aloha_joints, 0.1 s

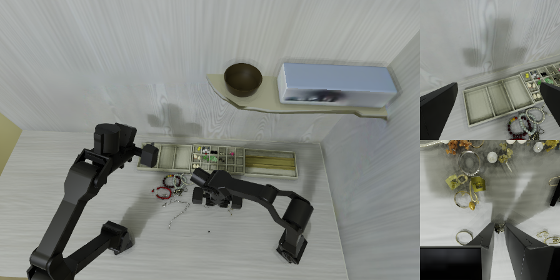R joints 11 106 64 -49 -1 63, 162 -40 12, -1 0 -100, -8 -100 0, 9. L joints 42 57 68 -49 0 1, 281 226 295, 75 -23 -62, -30 -95 -1, 86. Camera -91 -5 986, 49 0 -87, 4 -100 2
[0.738, 0.989, 1.187, -0.860, -0.007, 0.017, 1.00, 0.199, 1.849, 1.124, -0.847, -0.010, 1.098, 0.11]

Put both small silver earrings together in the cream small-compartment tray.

[0.738, 0.989, 1.187, -0.860, -0.007, 0.017, 1.00, 0.199, 1.839, 1.163, -0.920, -0.004, 1.099, 0.06]
